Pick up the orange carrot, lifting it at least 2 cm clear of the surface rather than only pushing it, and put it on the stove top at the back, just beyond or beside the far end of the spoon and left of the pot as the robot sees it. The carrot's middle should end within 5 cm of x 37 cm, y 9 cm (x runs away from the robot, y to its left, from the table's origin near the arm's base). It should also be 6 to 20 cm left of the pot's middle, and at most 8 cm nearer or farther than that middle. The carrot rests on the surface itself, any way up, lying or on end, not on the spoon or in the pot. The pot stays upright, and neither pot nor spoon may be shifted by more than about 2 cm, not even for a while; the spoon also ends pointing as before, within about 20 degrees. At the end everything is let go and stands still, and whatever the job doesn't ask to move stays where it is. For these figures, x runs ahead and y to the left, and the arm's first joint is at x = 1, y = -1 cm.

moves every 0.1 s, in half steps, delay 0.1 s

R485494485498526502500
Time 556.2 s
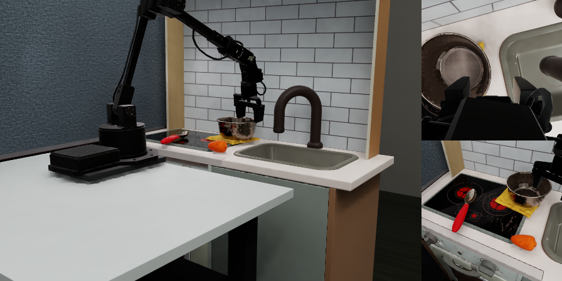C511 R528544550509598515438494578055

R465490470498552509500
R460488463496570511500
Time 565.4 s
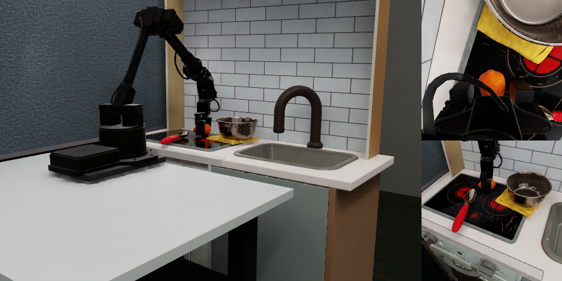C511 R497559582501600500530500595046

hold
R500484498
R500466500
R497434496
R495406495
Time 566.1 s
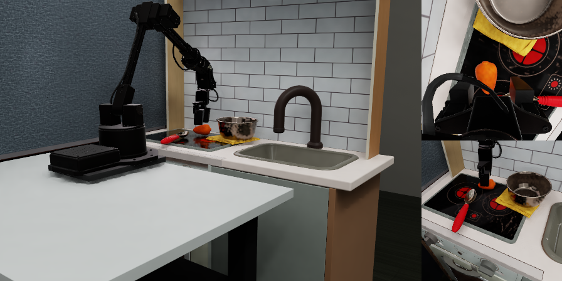C511 R495547580500600499530501595046

R492460491
R497482496
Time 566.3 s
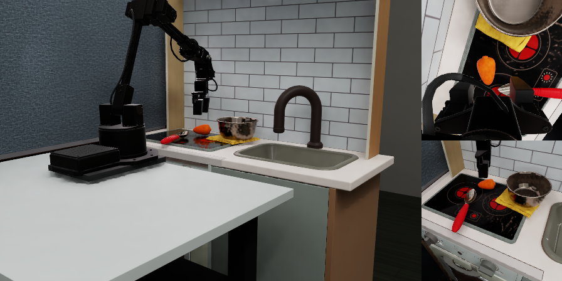C511 R495542580501600501530499595046

R500492498
R502496498
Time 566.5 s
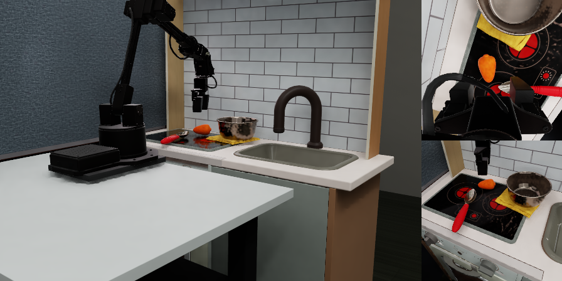C511 R494542580501600501530499595046

R500494500
R500496500
hold
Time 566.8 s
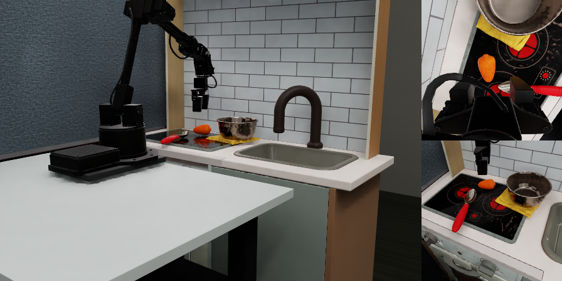C511 R494542580501600501530499595046

hold
hold
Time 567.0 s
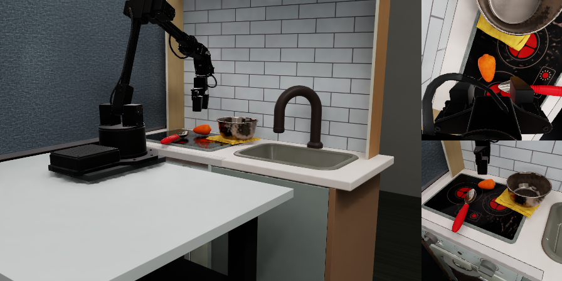C511 R494541580501600501530499595046

hold
hold
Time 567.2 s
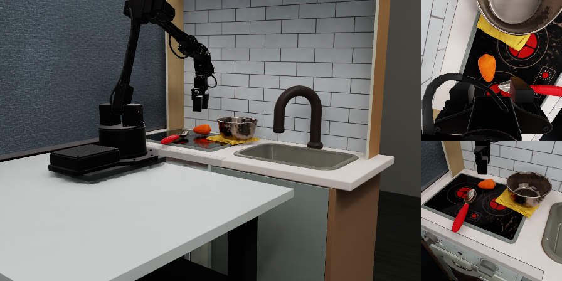C511 R494541580501600501530499595046

hold
hold
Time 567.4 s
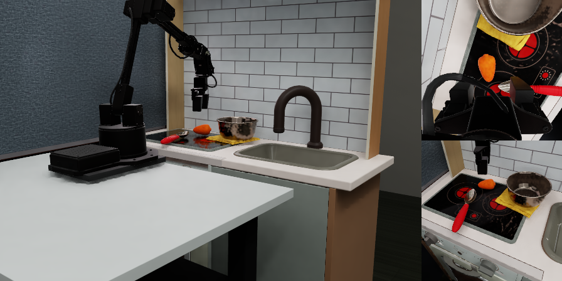C511 R494541580501600501530499595046

hold
hold
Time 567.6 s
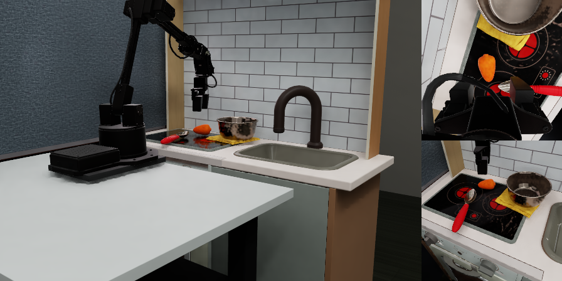C511 R494541580501600501530499595046

hold
hold
